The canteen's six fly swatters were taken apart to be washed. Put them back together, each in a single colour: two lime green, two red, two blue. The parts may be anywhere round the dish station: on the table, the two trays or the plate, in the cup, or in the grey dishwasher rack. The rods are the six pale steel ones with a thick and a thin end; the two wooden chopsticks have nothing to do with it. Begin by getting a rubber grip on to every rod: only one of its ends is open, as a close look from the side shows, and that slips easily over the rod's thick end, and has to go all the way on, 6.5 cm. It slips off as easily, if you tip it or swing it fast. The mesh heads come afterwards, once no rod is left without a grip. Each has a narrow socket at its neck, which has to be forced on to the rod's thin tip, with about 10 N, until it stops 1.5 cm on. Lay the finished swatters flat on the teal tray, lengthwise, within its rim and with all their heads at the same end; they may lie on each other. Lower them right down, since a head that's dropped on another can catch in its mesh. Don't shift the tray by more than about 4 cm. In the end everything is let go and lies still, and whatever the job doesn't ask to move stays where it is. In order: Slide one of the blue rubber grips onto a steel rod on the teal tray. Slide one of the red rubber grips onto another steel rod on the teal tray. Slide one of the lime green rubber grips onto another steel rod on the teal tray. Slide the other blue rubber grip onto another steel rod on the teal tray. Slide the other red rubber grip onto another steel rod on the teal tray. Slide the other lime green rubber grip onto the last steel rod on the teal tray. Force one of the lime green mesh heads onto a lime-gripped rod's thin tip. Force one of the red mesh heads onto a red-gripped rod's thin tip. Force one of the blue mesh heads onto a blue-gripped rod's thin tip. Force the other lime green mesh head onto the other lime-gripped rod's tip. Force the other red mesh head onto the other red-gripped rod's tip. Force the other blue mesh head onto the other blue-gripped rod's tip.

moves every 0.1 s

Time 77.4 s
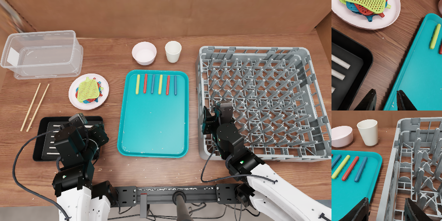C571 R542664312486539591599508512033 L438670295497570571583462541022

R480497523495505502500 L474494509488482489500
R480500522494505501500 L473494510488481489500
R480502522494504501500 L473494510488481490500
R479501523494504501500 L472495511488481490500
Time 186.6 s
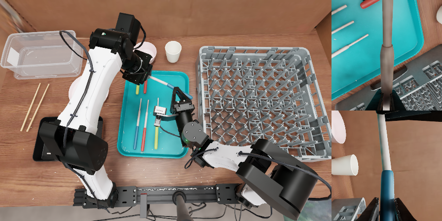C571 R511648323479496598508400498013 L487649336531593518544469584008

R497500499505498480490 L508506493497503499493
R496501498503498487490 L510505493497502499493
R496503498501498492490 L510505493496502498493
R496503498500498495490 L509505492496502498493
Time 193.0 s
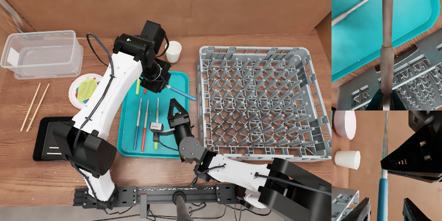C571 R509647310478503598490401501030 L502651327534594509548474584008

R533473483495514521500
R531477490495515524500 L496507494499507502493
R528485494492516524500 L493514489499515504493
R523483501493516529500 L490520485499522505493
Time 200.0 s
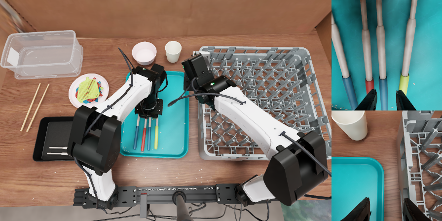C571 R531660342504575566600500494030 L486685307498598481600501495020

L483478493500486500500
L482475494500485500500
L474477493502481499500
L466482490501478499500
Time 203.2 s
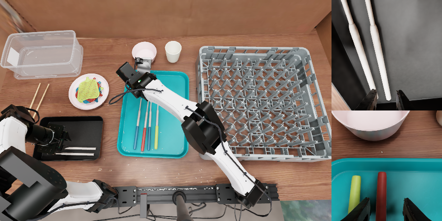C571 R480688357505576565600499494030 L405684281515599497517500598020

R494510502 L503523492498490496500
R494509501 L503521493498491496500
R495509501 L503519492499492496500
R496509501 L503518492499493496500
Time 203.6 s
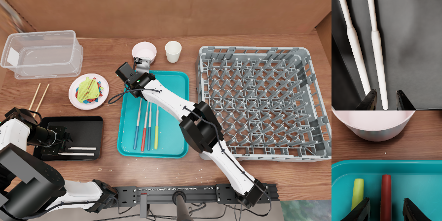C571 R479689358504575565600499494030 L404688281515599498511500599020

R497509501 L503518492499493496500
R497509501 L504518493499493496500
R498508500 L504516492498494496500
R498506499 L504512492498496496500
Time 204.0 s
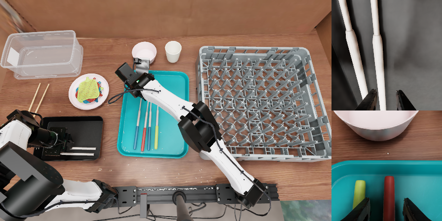C571 R478691359504575565600499494030 L404691281516599498507501600020

R498505498 L504510493499497497500
R498504498 L504509493499497497500
R499504498 L504509493499497497500
R499505498 L503509493499497497500
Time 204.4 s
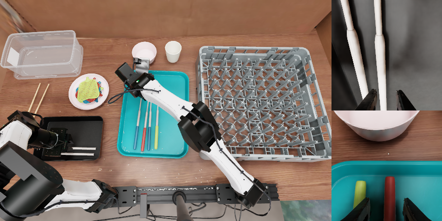C571 R478691359504575566600499494030 L405692280517599498505501600020

R500505498 L503507495499498498500
R500503499 L502505497
L501502499
hold
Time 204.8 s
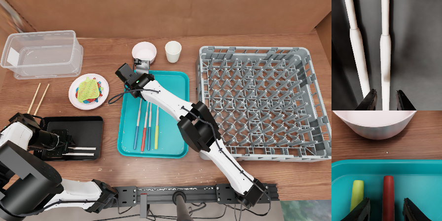C571 R478692359505575565600499494030 L405693279518598498504501600020

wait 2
R500506497 L502506498
R502512496 L503512497
R503517495 L504514496
R504518494 L502514497
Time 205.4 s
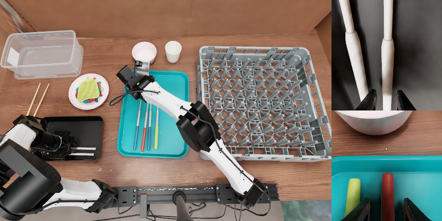C571 R478695359505575566600499494030 L406697278518598498504501600020

R502513496 L501511499
R501511496 L500509499
R502511495 L501505499
R503510495 L501505499
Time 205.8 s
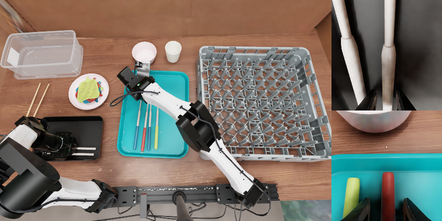C571 R478697359504575566600500493030 L406699278518598498503501600020

R502509496 L501505499
R502508496 L501505499
R502508496 L501505499
R502508496 L501505499
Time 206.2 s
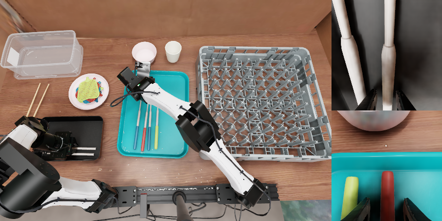C571 R478697359505575566600500493030 L406699278518598498503501600020

R502507496499500499488 L501505499499501500493
R502505496498500499488 L501505499499501500493
R502506496498499499475 L501505498499501500484
R501505497498499499481 L501505497498501499486
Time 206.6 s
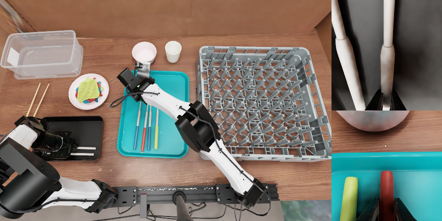C571 R478697359505574567600499493013 L406699279518598500503499600008

R501506496497499499488 L502505497498501499493
R501505497497499499488 L502505497498501499493
R496491503498499500488 L497492502498501499493
R492478508 L492479507
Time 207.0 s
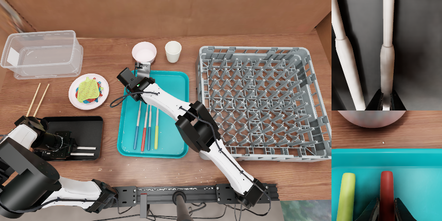C571 R479697357507576564600496493013 L406698279520598499504501600008

R493463507502499501490 L494463507
R496449505506498502490 L494449509502501503493
R504446499511496499490 L504451518505503505493
R509442494514493497490 L511455528509504506493
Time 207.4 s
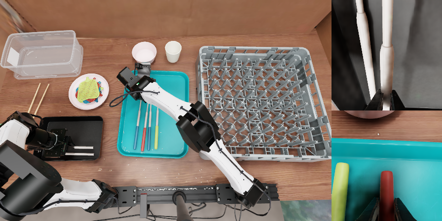C571 R481696355509578562600492496013 L408689279522597495505504600008

R511439492518492495490 L520460533509506505493
R507442497516494496490 L517468527507504503493
R508446497516494494490 L518470529508503502493
R510449496517493494490 L522470531508503502493
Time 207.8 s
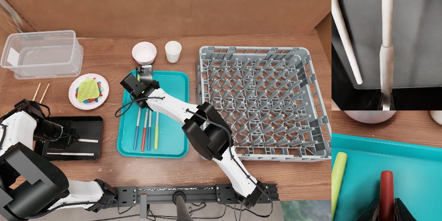C571 R485691350507572570599487503013 L414684286522598497510501599008

R514448492517493492490 L529467535509505502493
R509448496515494494490 L523469530509504502493
R508447497517494494490 L523469529509503501493
R510448496518494494490 L526469530509503501493
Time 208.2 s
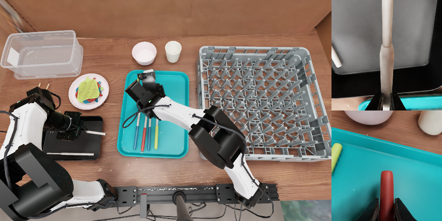C571 R490687345506564576597479510013 L423680293522598499516498599008

R514449491517493492490 L532467534510505501493
R510452495515495493490 L526469528509503501493
R509451495516495493490 L526469528509503500493
R510451494517494493490 L528468529509503500493
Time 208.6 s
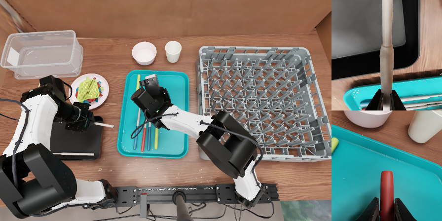C571 R494683341505556583594470515013 L431676301522598502521493598008

R514452490517493492490 L533466533509505499493
R510454494514495493490 L527470526508504499493
R511455494514495493490 L527473526507503499493
R511455492516495494490 L530474526506504499493
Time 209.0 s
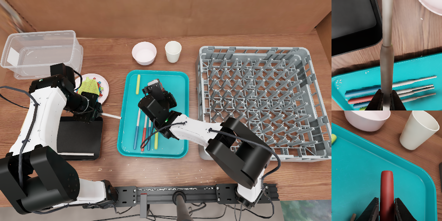C571 R499678336502548588590461520013 L440670309522597507525487596008

R514454489516494492490 L536473530507505498493
R510458493514496493490 L529476524506504498493
R510458493514496493490 L529476523505504498493
R511458490515495493490 L531475526505504498493
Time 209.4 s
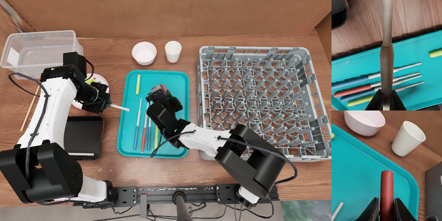C571 R504674332498539592585452522013 L448666317523597509530484594008

R514458487516494492490 L536473529506505498493
R510460491513496493490 L530476522506504498493
R510463492513496492490 L530475521505504498493
R509461492514495493490 L532474524505505498493
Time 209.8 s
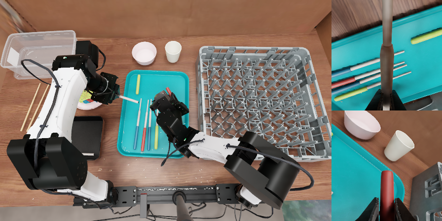C571 R508670327494531595578442523013 L457663324525596512534480592008

R511461489515494492490 L537472528507506498493
R507464492513495494490 L530476521506505498493
R504466494512494493490 L531475519505505497493
R501466495513494493490 L533475519505505497493
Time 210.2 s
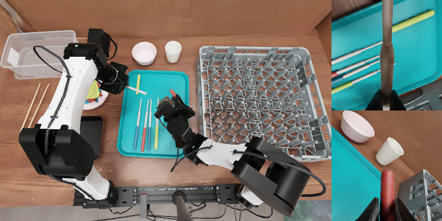C571 R512666324490522597571434522013 L466659332526595514538476589008

R501466495513493494490 L536474521506506497493
R500468496512494494490 L534476517505506498493
R499471499509496497490 L523479510504504498493
R496471502509496498490 L521482505504504498493
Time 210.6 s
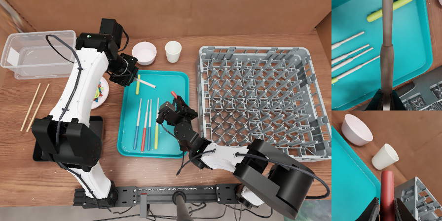C571 R513664321486517598564426522013 L474656337528595516542473587008

R495469504510496499490 L520482501504504498493
R495469505511496499490 L523482501505504498493
R495472505510497499490 L522482501505504498493
R496476505508498499490 L519482501504504498493
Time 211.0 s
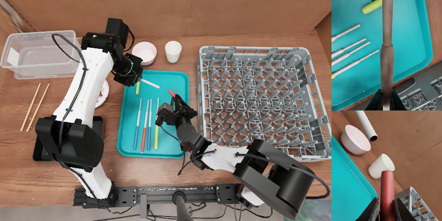C571 R511660321481511598561423520013 L478655337529595515544473585008

R498480506507498499490 L517482502505504498493
R498480506507499499490 L517482502505503498493
R499481506507499499490 L518483502505503498493
R499483506506499499490 L517483502505503498493
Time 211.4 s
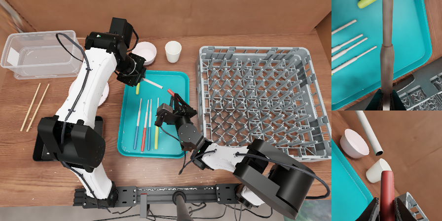C571 R510658321478508597558421519013 L481655337529594515546472584008

R499485506505500500490 L514483503505503498493
R500486506504501501490 L511483503505503498493
R500486506504501502490 L510483503505502498493
R500485506504501503490 L509483503505502498493
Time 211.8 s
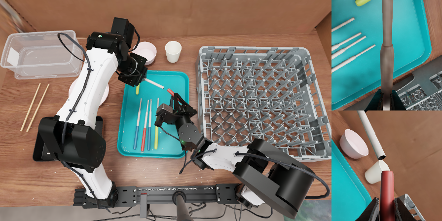C571 R510657322478507597556419519013 L482655337529594516546472584008

R500487505504501503490 L509483503505502498493
R499489504503501502490 L509483503504502498493
R498491503 L508485502504502499493
R498493503 L505490500
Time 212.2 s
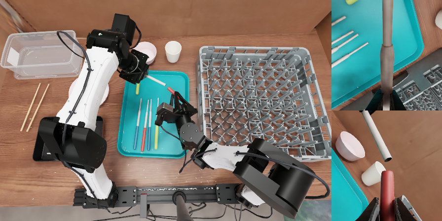C571 R510655322478505597557420517013 L484652338531593519547468582008

R499494502 L502496497
R500497501 L500497498
R500498501 L499497498
R500498501 L499497498
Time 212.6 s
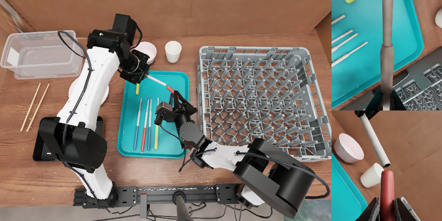C571 R510654323478504598558420516013 L484652338531593519547468582008

L499497499
L500497499
L500497499
L500497499
L499497499
L500497499
L500497500
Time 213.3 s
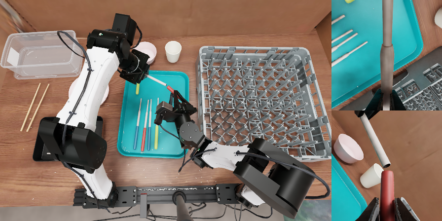C571 R510654323478504598558420516013 L484651338531593519547467582008

L500499500
L500500500
hold
L503500498500501500493
L507500497500502500493
L507500497
L506501498
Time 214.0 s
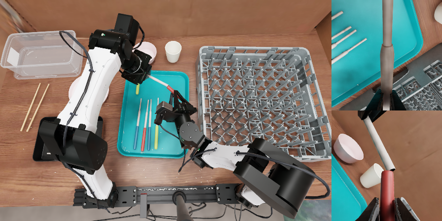C571 R510654323478504598558420516013 L486651337531593519549467581008

L504501498499501500493
L505501498
R500494500503499498490 L500502497498500500493
R499488500506499495490 L494503496497499500493
R500489500505499495490 L495503496497500500493
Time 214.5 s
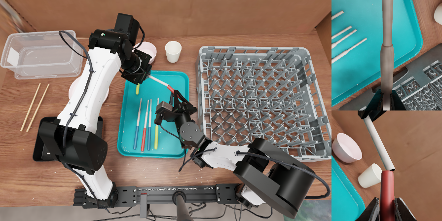C571 R510654323478503598555418514013 L486650337531593519548467582008

R500491500504500497490 L496504496497500500493
R500491500505500495490 L496506496496499500493
R500490500506500491490 L496506495495498500493
R500489500507500488490 L497507494495497500493
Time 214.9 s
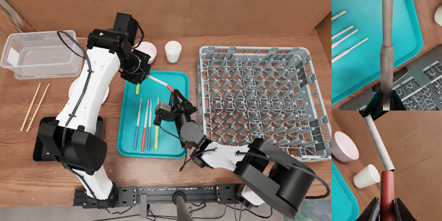C571 R510652323478501598549414512013 L485649337531593519546468583008

R500490500507500487490 L497508494494497499493
R500490500507500486490 L498508494494498499493
R499490499507499485490 L499508494495498499493
R499491499507499484490 L500508495495499499493
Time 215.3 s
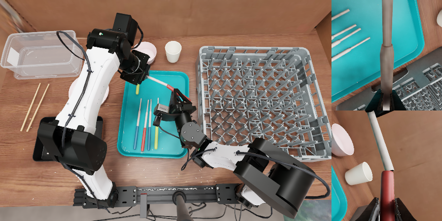C571 R510651323479499598535407507013 L485650336530594518543469585008

R499491499507499484490 L501508494495499499493
R499491499507499484490 L502508494496500499493
R498492499506499485490 L503507495496501499493
R498493498506499485490 L504507494496501499493
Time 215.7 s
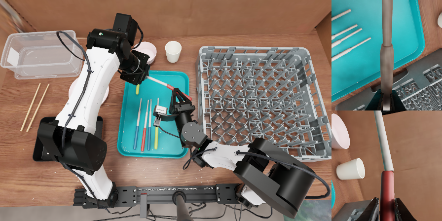C571 R510650323479498598520402502013 L484650336530594518543470585008

R498493498505499485490 L505507494496501499493
R498494498506499481490 L508507495497503499493
R498494498506499478490 L511506495498504498493
R497496498505498482490 L513506494497504498493
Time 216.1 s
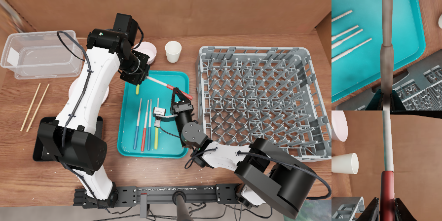C571 R510650323479497598503400498013 L484650336529594518543471586008

R496497498503498488490 L516506492497504497493
R496499498502497493490 L518505492496505496493
R496499498501497496490 L519505491496505495493
R496499498501497497490 L519505492496505494493
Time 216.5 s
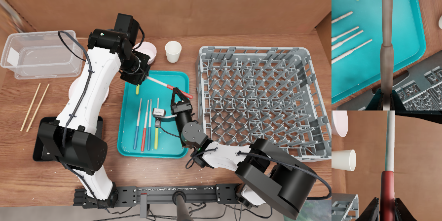C571 R511649323479497598496400496013 L484650336528594518543471586008

R495499498501497498490 L519505491496505494493
R495499498500497498490 L519505491496505494493
R495499498500497499490 L519505491496505494493
R496498498500497499490 L519505491496505494493
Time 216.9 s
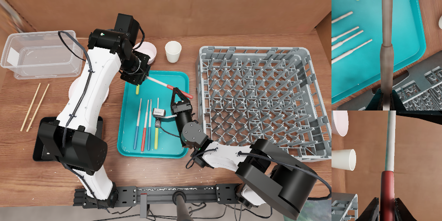C571 R511649323479497598495400496013 L484650336527594518543471586008

R496499498500497499490 L519505491496505494493
R496499498500497500490 L518505491496505494493
R495499498500497500490 L517505492496504494493
R495499498500497501490 L516505491496504495493
R495499498500497501490 L516505491496504495493
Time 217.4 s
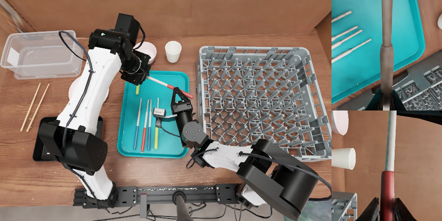C571 R511649323479498598494400496013 L485650336528594519543471585008

R495500498500497501490 L516505491496504495493
R495499498500497501490 L516505491496504495493
R495500498500497501490 L516505491496504495493
R495500498500497501490 L515505491496505495493
R495500498500497501490 L515505491496505495493
R495500498500497501490 L515505491496505495493
R495500498500497501490 L515505491496505495493
R495499498500497501490 L515505491496505495493
R497500499500498500490 L506503496497503497493
R498500500500499500490 L499501500499501499493
R499500500500500500490 L494500502500500500493
L496503505501503498493
L498505508502507496493
R499501500498500508490 L498505507502506496493
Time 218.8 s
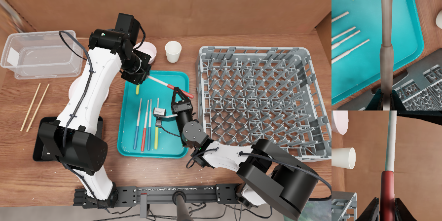C571 R511649324479498598494400496013 L485650337529594520545469583008

R499503500495500516490 L498505505500504496493
R499505501493501523490 L497506503499502497493
R499506501492501527490 L496506503
R499507501491501529490 L496506502
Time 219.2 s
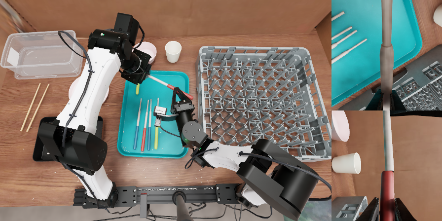C571 R511650324479499598512401502013 L486650337531593520547467582008

R499507501491501530490 L496506502
R499508501491502531490 L496506502
R499508502491502531490 L496506502
R499509502490502530490 L495506502
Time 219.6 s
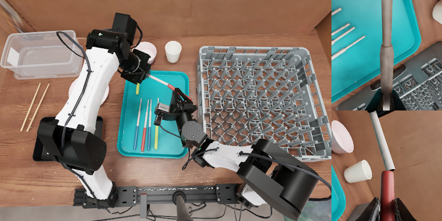C571 R511652324479501598538408509013 L486650337534592519547466582008

R499510502490503530490 L495506502
R500507502493503523490 L495505502
R501504502496503515490 L495502502
R501503502498504509490 L495502502
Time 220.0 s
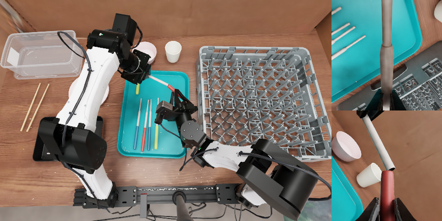C571 R511653323478504598554417515013 L486650337535592518547466582008

R501502502499504506490 L495502502
R502502502499504504490 L495502502
R502502502499504504490 L495501502
R502500502500504503490 L496501501
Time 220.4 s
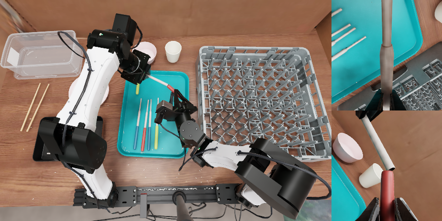C571 R510654324478504598557419516013 L486651337534592518547467582008

R502500502500503502490 L496501501
R503499501 L497500501
R504499501 L498500500
R504499501 L498500501
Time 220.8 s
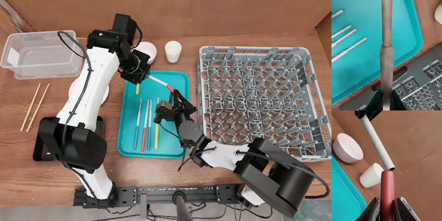C571 R510654324479504598558420516013 L485651338533592518547467582008

R503499501 L498500501
R503499501 L498500501
R503499501
R503499501
R502499501
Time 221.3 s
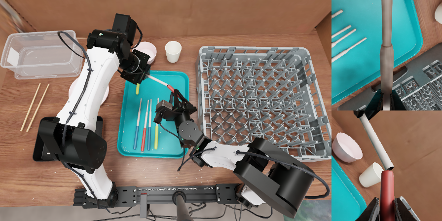C571 R510654324480504598558420515013 L485651338533592518547467582008

hold
hold
hold
R498501499
R498501499
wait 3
R500501498499500497490
